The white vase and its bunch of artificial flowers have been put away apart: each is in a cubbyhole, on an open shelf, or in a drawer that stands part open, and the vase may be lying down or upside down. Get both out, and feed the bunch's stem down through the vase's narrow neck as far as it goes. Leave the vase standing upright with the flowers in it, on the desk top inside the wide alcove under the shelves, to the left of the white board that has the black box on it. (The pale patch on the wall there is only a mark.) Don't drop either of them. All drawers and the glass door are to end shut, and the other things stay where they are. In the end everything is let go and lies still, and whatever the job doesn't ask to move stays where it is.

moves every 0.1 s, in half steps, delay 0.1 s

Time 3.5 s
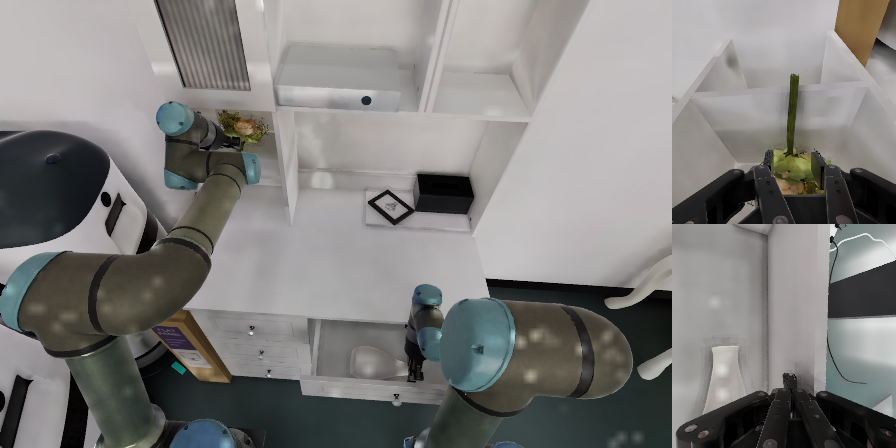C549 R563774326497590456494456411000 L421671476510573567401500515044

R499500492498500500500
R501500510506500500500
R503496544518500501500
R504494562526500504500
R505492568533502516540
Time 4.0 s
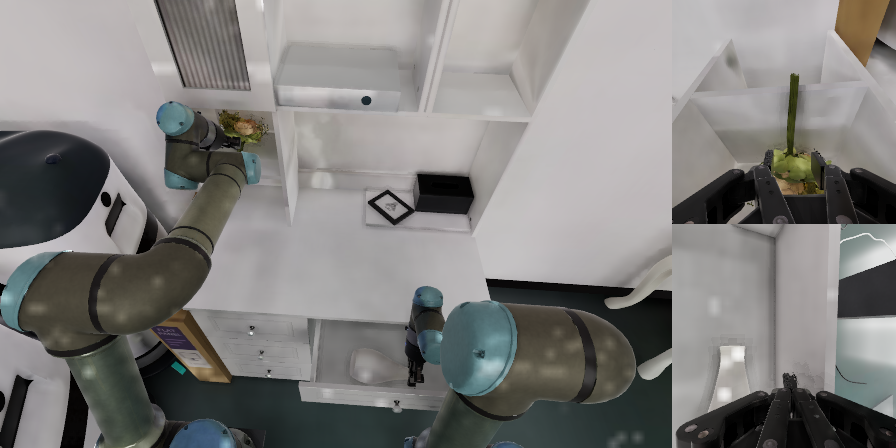C549 R563774330496592462495462408000 L421671476510574567401500515044

R504492566536504526540
R504492558536504534540
R504492554534504536540
R503494538526502528538
R502496526517502521525
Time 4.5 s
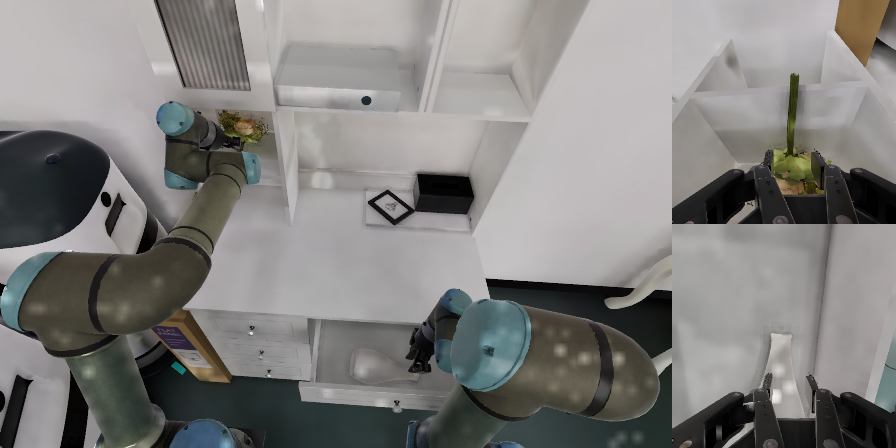C549 R564772343473595488498487401051 L421671476510574567401500515044

R501498512507500510513
R502500504
hold
hold
hold
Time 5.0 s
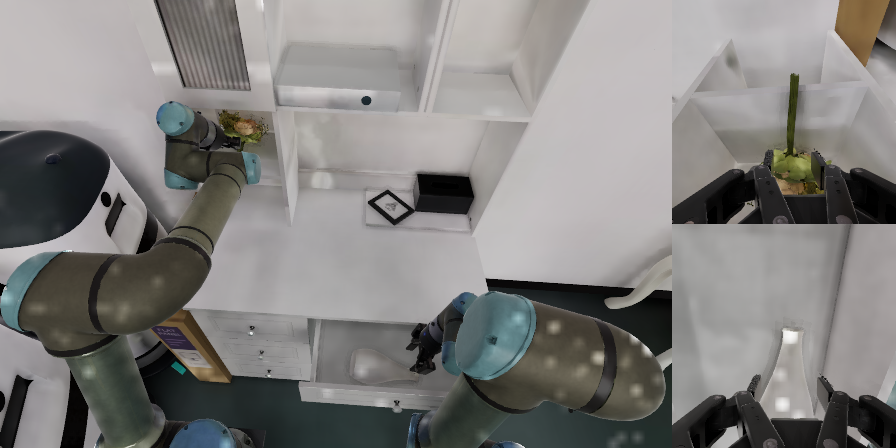C549 R564772344469595491498489401064 L421671476510574567401500515044

hold
R500506500496502500500 L498504506502502500500
R498512498492504501500 L499510512
R492530497488508503500 L498522528502504500500
R487542493486508503500 L501532538502506500500
R483554491488506503500 L501544550
R479558489492504501500 L503548550
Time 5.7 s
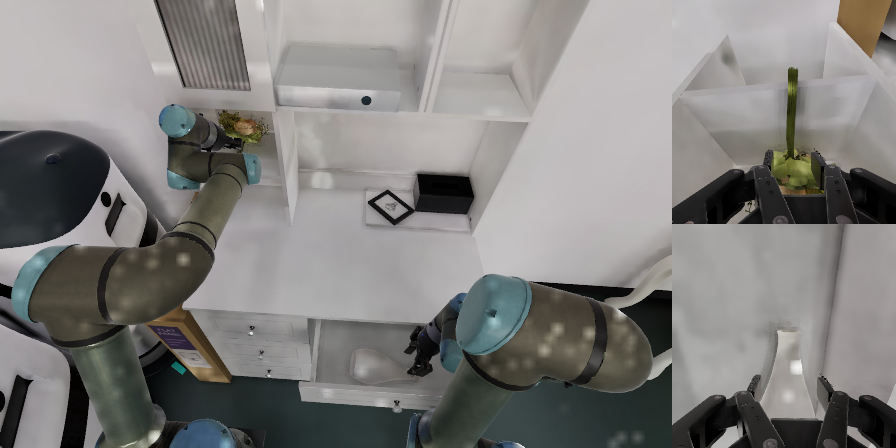C549 R563779343467593484494481402064 L421676482512573568402500518044

R479558489 L506550552
R477556490 L507550550
R483544491 L509546543
R483538491 L509540538
R487528493 L506530528
